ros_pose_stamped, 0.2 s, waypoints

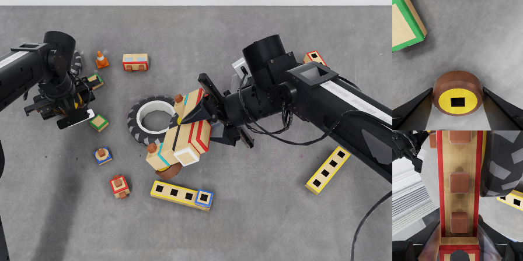R 323 10 178, -2 81 -58, -32 -56 -77, 31. L 476 308 16, 23 13 -96, -49 87 0, 51. Camera -3 2 716, 51 0 -86, 1 -100 1
right_pose: {position: {x: 0.3234, y: 0.0099, z: 0.1785}, orientation: {x: -0.878, y: 0.137, z: 0.084, w: 0.451}}
right_gripper: {position: 0.0313}
left_pose: {position: {x: 0.4759, y: 0.3076, z: 0.0157}, orientation: {x: -0.253, y: 0.958, z: 0.033, w: 0.129}}
left_gripper: {position: 0.0515}

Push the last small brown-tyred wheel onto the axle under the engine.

right_pose: {position: {x: 0.3233, y: 0.0099, z: 0.1787}, orientation: {x: -0.878, y: 0.137, z: 0.084, w: 0.451}}
right_gripper: {position: 0.0000}
left_pose: {position: {x: 0.4766, y: 0.3076, z: 0.0156}, orientation: {x: -0.253, y: 0.958, z: 0.033, w: 0.129}}
left_gripper: {position: 0.0109}
